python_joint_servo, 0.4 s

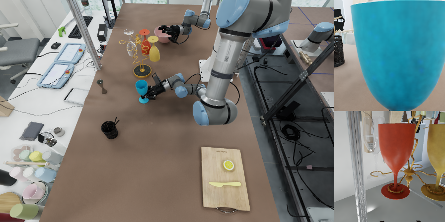R joints 15 -81 111 -149 312 -5, 450 -163 267, 74 59 33, -62 78 -1, 46. L joints -21 -112 -82 -111 -34 -99, 568 326 39, 89 31 -34, 33 -94 0, 12. Camera 375 1109 1021, 1 -56 -83, -100 -3 1
right.servo_j([0.270, -1.415, 1.939, -2.609, 5.445, -0.085])
right.gripper.move(0.046)
left.servo_j([-0.361, -1.961, -1.434, -1.934, -0.595, -1.728])
left.gripper.move(0.012)

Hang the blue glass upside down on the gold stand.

left.servo_j([-0.397, -1.889, -1.690, -1.797, -0.618, -1.394])
left.gripper.move(0.000)
